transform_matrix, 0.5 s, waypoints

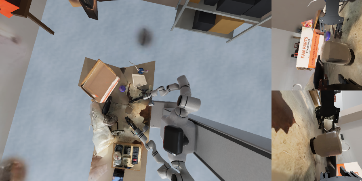R 350 -179 61, 87 42 -26, 31 -7 95, 36. L 373 -17 66, 72 -66 -21, -29 0 -96, 35. Camera 308 -239 1155, 0 -5 -100, -100 -9 0
right matrix: -0.382 0.314 0.869 0.350 0.904 -0.068 0.422 -0.179 0.192 0.947 -0.258 0.061; gripper: 0.036
left matrix: -0.633 -0.286 0.720 0.373 -0.750 -0.003 -0.661 -0.017 0.191 -0.958 -0.213 0.066; gripper: 0.035

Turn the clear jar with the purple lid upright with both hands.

right matrix: -0.435 0.257 0.863 0.353 0.889 -0.031 0.457 -0.165 0.144 0.966 -0.215 0.059
left matrix: -0.657 -0.261 0.707 0.370 -0.738 0.028 -0.675 -0.022 0.156 -0.965 -0.211 0.058
